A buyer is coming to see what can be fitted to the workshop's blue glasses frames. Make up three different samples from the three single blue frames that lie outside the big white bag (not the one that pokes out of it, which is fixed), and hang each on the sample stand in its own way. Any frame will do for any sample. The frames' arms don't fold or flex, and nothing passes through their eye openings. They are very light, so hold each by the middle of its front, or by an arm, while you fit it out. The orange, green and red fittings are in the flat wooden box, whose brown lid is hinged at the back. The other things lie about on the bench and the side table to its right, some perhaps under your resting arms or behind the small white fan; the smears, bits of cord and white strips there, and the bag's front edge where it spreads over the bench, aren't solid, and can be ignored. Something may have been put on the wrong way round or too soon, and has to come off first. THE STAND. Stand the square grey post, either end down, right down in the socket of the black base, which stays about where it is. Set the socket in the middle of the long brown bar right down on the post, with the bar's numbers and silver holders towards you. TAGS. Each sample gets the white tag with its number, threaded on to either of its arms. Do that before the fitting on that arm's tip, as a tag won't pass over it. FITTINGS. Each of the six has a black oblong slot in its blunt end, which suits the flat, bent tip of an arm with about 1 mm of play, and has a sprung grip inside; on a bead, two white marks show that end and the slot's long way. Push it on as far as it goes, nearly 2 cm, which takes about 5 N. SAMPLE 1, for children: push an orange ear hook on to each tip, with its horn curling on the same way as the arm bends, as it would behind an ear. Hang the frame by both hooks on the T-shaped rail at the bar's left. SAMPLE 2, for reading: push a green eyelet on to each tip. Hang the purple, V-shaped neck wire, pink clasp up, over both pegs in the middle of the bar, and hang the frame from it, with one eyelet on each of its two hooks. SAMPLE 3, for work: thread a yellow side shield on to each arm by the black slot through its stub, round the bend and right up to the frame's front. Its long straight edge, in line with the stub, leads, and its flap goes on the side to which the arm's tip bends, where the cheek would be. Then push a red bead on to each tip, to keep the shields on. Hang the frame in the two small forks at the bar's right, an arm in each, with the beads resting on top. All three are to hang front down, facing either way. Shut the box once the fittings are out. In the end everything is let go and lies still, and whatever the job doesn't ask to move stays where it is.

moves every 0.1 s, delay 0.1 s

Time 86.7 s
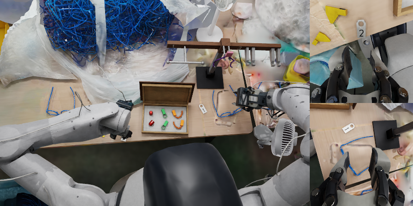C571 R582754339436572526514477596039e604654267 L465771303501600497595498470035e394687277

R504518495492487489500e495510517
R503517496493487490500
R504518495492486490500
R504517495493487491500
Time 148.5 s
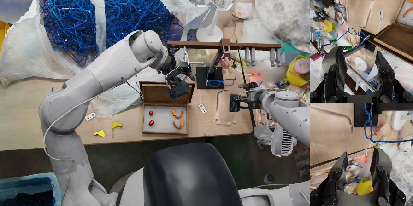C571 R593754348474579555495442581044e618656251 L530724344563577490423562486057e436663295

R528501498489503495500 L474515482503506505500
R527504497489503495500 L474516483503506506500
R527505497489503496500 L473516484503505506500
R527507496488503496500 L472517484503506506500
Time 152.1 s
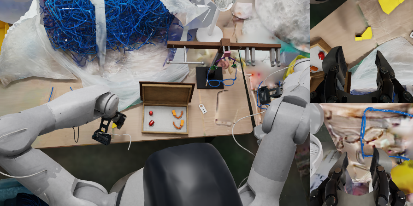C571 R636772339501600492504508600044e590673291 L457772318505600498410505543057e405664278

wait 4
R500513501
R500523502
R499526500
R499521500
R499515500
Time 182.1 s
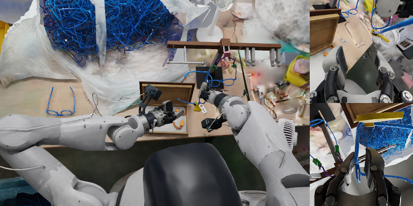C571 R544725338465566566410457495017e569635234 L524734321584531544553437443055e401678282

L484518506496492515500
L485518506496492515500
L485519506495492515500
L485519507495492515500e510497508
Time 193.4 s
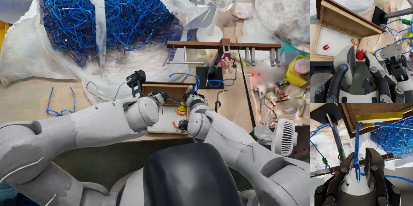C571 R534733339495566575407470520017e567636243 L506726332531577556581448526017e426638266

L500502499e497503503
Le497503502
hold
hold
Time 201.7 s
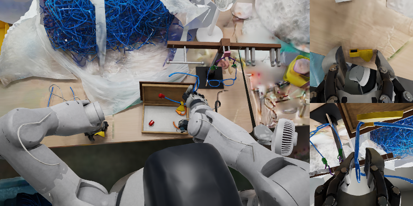C571 R534733339495566575407469520017e567636243 L437787310495600498589505545057e413657280

L500500500500499500460
L500500500500499500460
L500500499500499500460
L500500499500500500460
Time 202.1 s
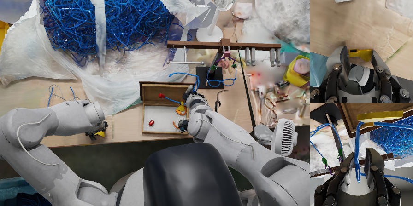C571 R534733339495566575407469520017e567636243 L437787310495600498589505545041e412657279

L500500499500500500460
L500500499499500500460
hold
hold
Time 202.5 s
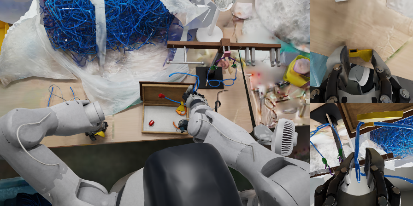C571 R534733339495566575407469520017e567636243 L437787310495600497589505545041e412657279

hold
hold
R501499499499496499490 L499485500
R502497499499491498490 L500470500
R503495499499489499490 L501462504
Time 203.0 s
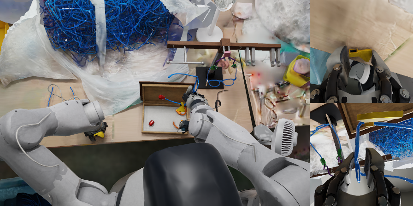C571 R534733339492566574406471515017e568636243 L437784309495600496589506545041e412655278

R503496500500494500490 L500475503
R504496500500494500490 L508478502502499497490
R502496499499490499490 L517473499501497494490
R504496500499490499490 L521468501502497492490
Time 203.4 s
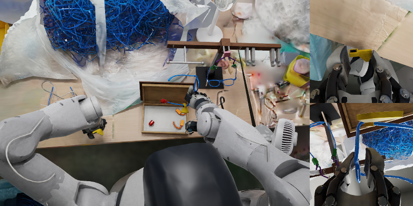C571 R535732339484567572404472505017e572636241 L438774309496600496589505546041e412649271

R504495500499490499490 L525471502503497491490
R504495500499489499490 L528475501503497490490
R503494501499489499490e517501499 L530476500502497489490
R503495501500494499490 L520484501501498493490
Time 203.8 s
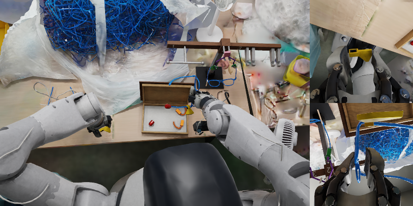C571 R536731338473570566404475487017e578636240 L449762309511599499586491551041e409646262

R502495501500494500490 L520484501502498493490
R502496500499491499490 L526479499502496491490
R504494501499490499490 L530476500502496489490e498495486
R502495501500494500490 L519484501502498493490e502495492
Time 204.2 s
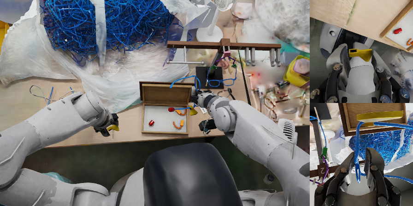C571 R537730337466571561406477475017e582636240 L459755309523597501581481555041e407645258

R502495502500494500490 L518484501502499494490
R502495500499490499490 L526480500501497491490
R504495501499490499490 L531476500502497489490
R503497501500494499490 L519484500502498493490
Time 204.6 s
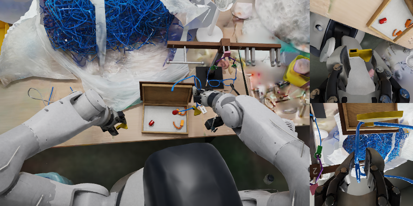C571 R537728336460573556410478463017e585637240 L468748308534594503576471558041e407644255

R502497501499493499490 L519484500502498493490
R501496500499490499490e513504505 L526479500502497491490
R503494502499490499490 L531475500503497490490
R502496501499494500490 L520484500502498493490
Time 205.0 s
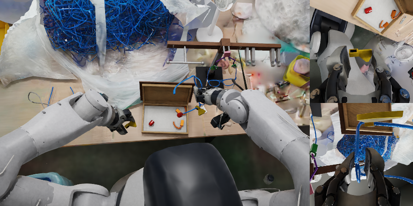C571 R538727336456574550414480454017e588638241 L476742308543590506570463561041e406644252

R502496502500494500490 L519484499502498493490
R502497499499490499490 L526479499502497490490
R503496500499489499490 L530475499502497489490
R503496502500494499490 L519484500502498494490
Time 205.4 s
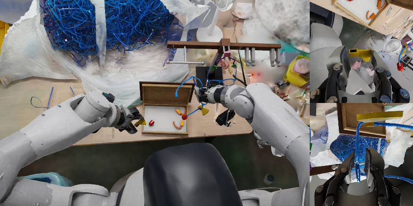C571 R539726335450576542421480442017e592639243 L487733308555583510561453563041e405644250

R503497502499494499490 L519484500502498494490
R502497499499490499490 L526479499502497491490e497503499
R503495501499489499490 L529476499502497490490e497503499
R502497501499494499490 L519484498501499493490
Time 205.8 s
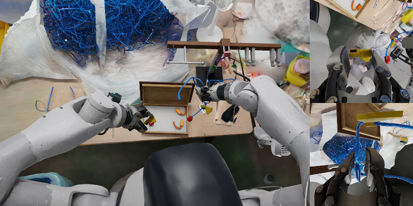C571 R540725335447578534429481432017e594640246 L496726308563576514552445565041e405644250

R502496502500494500490 L518486498501498493490
R502496499499490499490 L526481499501496490490
R502495500499489499490 L529478498502497490490
R501497501500493499490 L518487497502499495490
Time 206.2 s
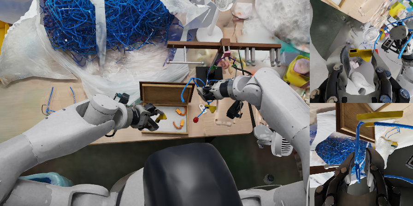C571 R541724334445579527436480426017e595641248 L504719308570569518543439566041e405644250

R501497501500493499490 L518487497501499494490
R501496499499490499490 L526481498501497491490
R501495501499489499490e516511513 L529478498502496490490
R501497502500493499490e518511509 L518487497501498494490e499503507
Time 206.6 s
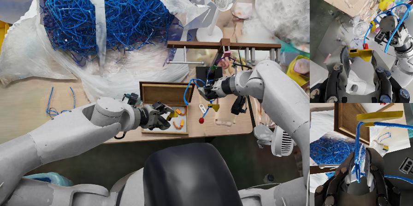C571 R542723334443580519446481418017e597643251 L514712308577560522533433567041e407643251

R499495501500493501490 L518487497501499494490e499504509
R500495499499490499490 L526480498501497491490
R502495500499489499490 L530478497501497490490
R500497501500493499490e517514511 L518488496501499494490e501504512
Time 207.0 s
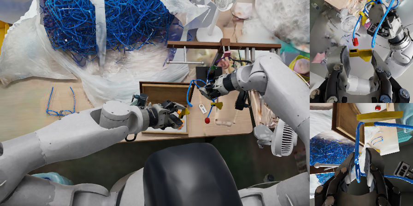C571 R543722333443582509458480411017e602647256 L524703308583548527520428567041e408643254

R499498502e521515507 L517489497501498494490e498507514
R496497501 L521483498500497492490
R498498500 L521485497501499493490
L516488499501499495490e501507516
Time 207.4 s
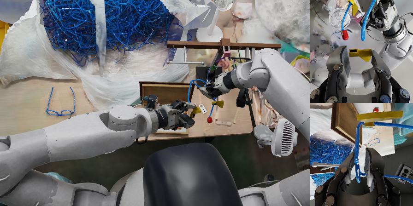C571 R543722333443582506462480410017e606650258 L531698307586541530511427567041e410643258

Re512509503 L513490499500498496490e497511518
Re514511504 L509491498500499496490
R497498500 L503497502
R498499500 L499502507500500498490
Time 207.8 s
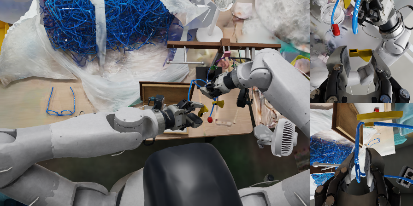C571 R544722334444582507461481410017e610653259 L537695307588536532506425566041e411645263

L498503508e492515513
Re508507503 L497503508e490517514
Re509509503 L498500506
R498498500 L499501506
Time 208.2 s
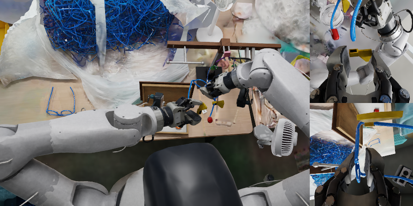C571 R544722334444582506461481410017e611654259 L536696309588534532505425566041e408650268

R498498500 L499501505500499499490
L498502505e494511508
L499501503e494511507
Re504505502
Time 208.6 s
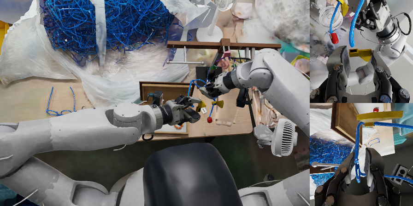C571 R543721333443582506462481410017e612655259 L536697311588534533505425566041e408652269

Re504505502
hold
hold
hold
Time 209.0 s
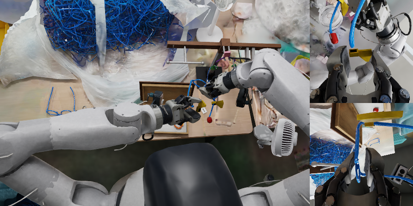C571 R543721333443582506462481410017e613656260 L536697311588534533504425566041e407653270

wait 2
L497499500
L494499500
L493499499500500500460
L496500499500500500460
L499499499500500500460e496507503
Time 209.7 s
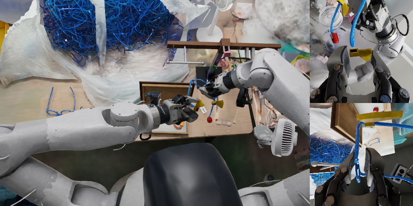C571 R543721334443582506462481410017e614656260 L534696312588534533504425567040e405654269

L500500499500500500464e497506504
L501500499500500500484
hold
L500500500
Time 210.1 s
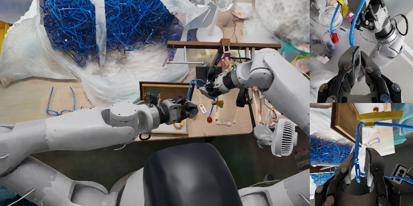C571 R543721334443582506462481410017e614656260 L533696312588534533504425566000e404656270

hold
hold
hold
hold
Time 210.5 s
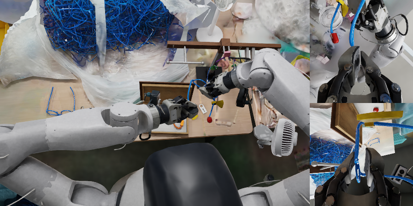C571 R543721334443582506462481410017e614657259 L533696312588534533504425566000e404656269

hold
R515496499501502502490 L495501496498498502540
R529491497502503503490 L490503491496496504540
R531490497502504503490 L490501489497496503540
R529490497502504504490 L498511497496495505521e501504507
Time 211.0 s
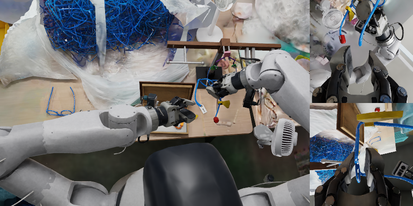C571 R549720333442581509460481410017e618658256 L531697311586538535504428569030e403656268

R532490496502504504490e526520481 L504523506493493507508e512503520
R530491496502504503490e524521483 L507525506492493506500
R528489497502503504490 L507526506493493506500
R531488497503503504490 L507528507493492507500e520507526
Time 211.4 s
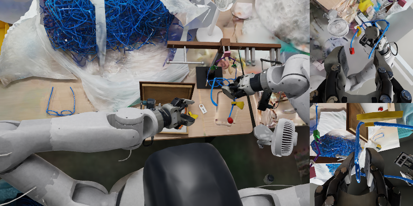C571 R561716332439578514456481412017e627665249 L531704312579548539502434575050e406656272

R530489498502504504490 L506527507493493507500e517514529
R530489497502504504490 L509526505491494506500
R532488497503505504490e517525485 L508528507491492507500
R530489498503504504490e515525487 L507525508493493507500e520516525
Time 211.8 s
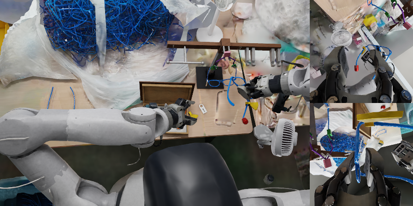C571 R576712331436574520452481414017e633672242 L533717315567561542499444583050e415659283

R514492499502502503490 L508528507492493507500e521524528
R503495500 L509532508490491507500
R499498499 L508525505493493506500
L507525506493493506500
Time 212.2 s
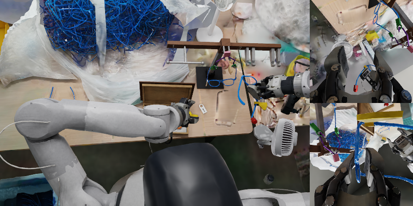C571 R581709331434572523450482415017e636677239 L535728319556572542496452588050e423665292

L508530508491491508500e526530522
L507525506492493506500e520530519
L509525505492493505500
L508531508491491507500
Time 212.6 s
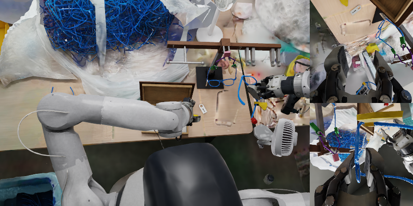C571 R581709330434572524450482415017e636677239 L537738322544581539491461591050e433674299

L506526506493493506500e522529512
L506526507493492506500e521535511
L509531506490491507500
L508525505492493506500
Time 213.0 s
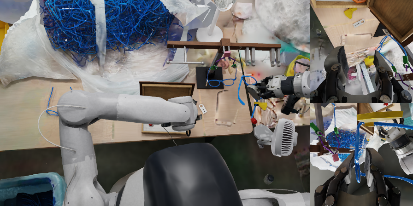C571 R581709330434571523450482415017e636677239 L540750325529589534482470594050e443685304

L506525507493493506500e522530504
Re502505502 L505527507492492507500e524537503
Re502505502 L507527503491492505500
L506514502495496503500
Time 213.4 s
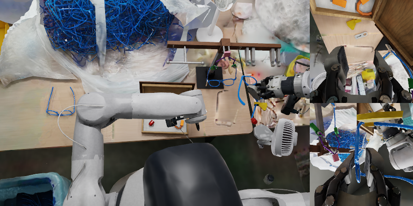C571 R581709330434571523450481415017e637678239 L541760328518594528475477594050e452695306

L504512502496497503500e512517499
L503513502496496503500e513520498
L504514500496496502500
L504510501497497502500
